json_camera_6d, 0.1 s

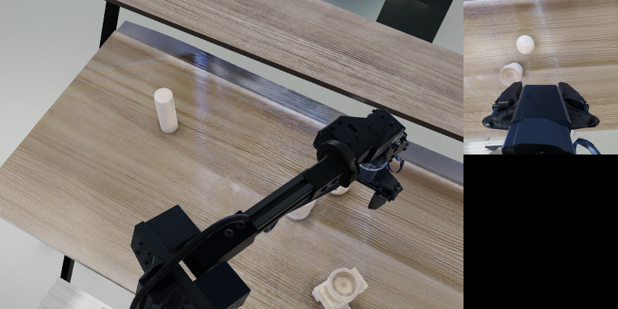R 167 44 731, 3 44 90, 84 48 -26, 55. Camera 810, 0 -48 -88
{"arm": {"position": [0.167, 0.044, 0.731], "rotation": [0.543, -0.758, 0.361, 0.840, 0.477, -0.261], "gripper": 0.055}}

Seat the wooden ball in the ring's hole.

{"arm": {"position": [0.167, 0.022, 0.761], "rotation": [0.528, -0.753, 0.393, 0.849, 0.461, -0.257], "gripper": 0.056}}
